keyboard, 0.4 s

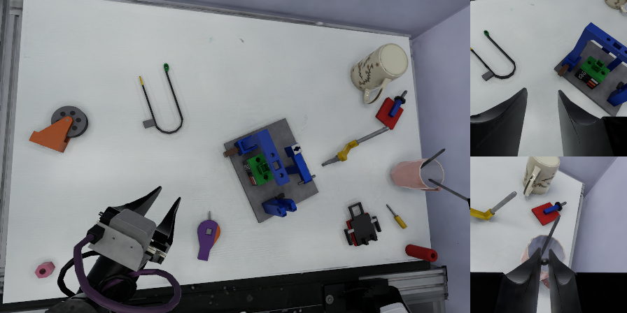R 646 463 -30, -21 18 96, 91 -33 26, 7. L -4 451 -11, 47 20 86, 88 -19 -43, 32. Camera 700, 23 97 12, 97 -23 0

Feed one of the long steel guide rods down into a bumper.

R> a15 r42 w18 k4 q2 j2 x7
